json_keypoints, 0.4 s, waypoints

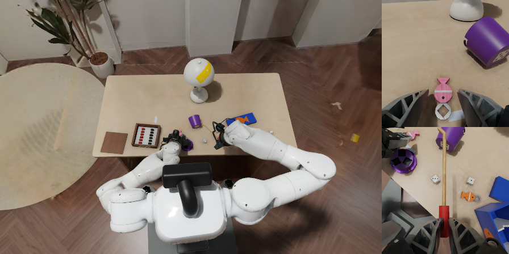R 366 -184 155, 33 15 -93, 62 -78 10, 12. L 473 37 27, 75 -17 -63, -22 -98 0, 37. Camera -133 0 1251, 47 -3 -88, -6 -100 0
{"right": {"points": [326.6, -201.8, 266.7, 356.1, -171.7, 153.2, 376.1, -196.7, 156.3]}, "left": {"points": [382.6, 57.0, 103.2, 467.0, 9.3, 27.0, 479.4, 64.9, 27.1]}}

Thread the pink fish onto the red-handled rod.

{"right": {"points": [326.4, -200.1, 267.7, 360.1, -174.4, 155.0, 372.5, -189.9, 157.0]}, "left": {"points": [382.7, 57.3, 103.2, 467.1, 9.2, 27.1, 479.5, 65.3, 27.1]}}
